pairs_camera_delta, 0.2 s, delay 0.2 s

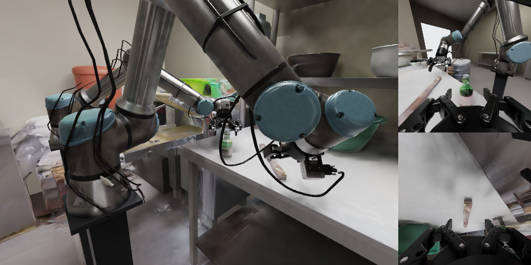R 272 86 592, 5 40 92, -100 -3 6, 87. L 114 5 784, -7 56 -82, -100 -3 6, 85. Camera 378, 0 -96 -29

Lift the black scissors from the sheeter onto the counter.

R: position x=+0 y=+0 z=+0 rotation rx=+0.0 ry=+0.0 rz=-0.1 | L: position x=+1 y=-6 z=+1 rotation rx=+0.0 ry=+0.0 rz=-0.2 grip=-1
